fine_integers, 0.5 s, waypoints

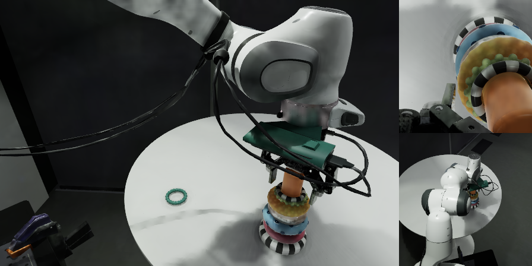R 599 -331 136, 0 0 -100, -2 100 0, 86. Camera 193 -489 500, 60 64 -48, 72 -69 -3
59915,-33107,13631,295,-31376,-64,8551

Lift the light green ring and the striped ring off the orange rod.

59895,-33082,13209,298,-31422,-18,4226
